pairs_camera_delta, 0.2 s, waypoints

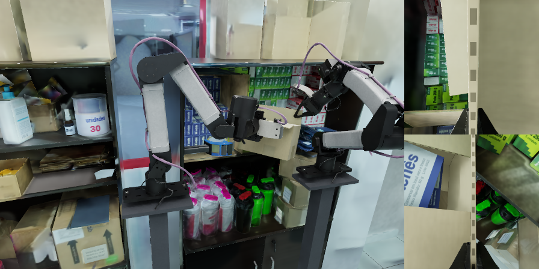R 367 -76 965, -53 51 68, 54 -42 73, 2. L 211 -46 897, 55 -18 82, -7 96 26, 3. Camera 460, 1 -95 -33

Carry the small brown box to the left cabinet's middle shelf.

R: position x=-12 y=-1 z=-16 rotation rx=-7.3 ry=-0.3 rz=+5.2 grip=-2 | L: position x=-16 y=-11 z=-18 rotation rx=+0.9 ry=-0.8 rz=-0.9 grip=-3
